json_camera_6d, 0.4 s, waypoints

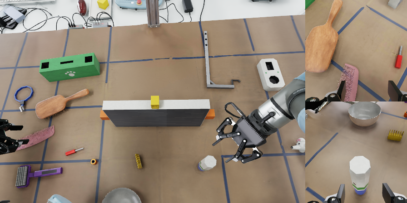R 221 161 629, -54 66 53, -52 -75 40, 60. L -475 122 723, 50 10 86, 60 68 -43, 66. Camera 813, -6 -41 -91
{"right": {"position": [0.221, 0.161, 0.629], "rotation": [-0.663, 0.060, -0.746, -0.521, -0.753, 0.402], "gripper": 0.060}, "left": {"position": [-0.475, 0.122, 0.723], "rotation": [0.628, -0.726, -0.280, 0.596, 0.680, -0.426], "gripper": 0.066}}

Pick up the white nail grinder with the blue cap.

{"right": {"position": [0.220, 0.169, 0.632], "rotation": [-0.619, 0.097, -0.779, -0.573, -0.735, 0.363], "gripper": 0.060}, "left": {"position": [-0.566, 0.159, 0.799], "rotation": [0.669, -0.549, -0.501, 0.387, 0.833, -0.397], "gripper": 0.067}}
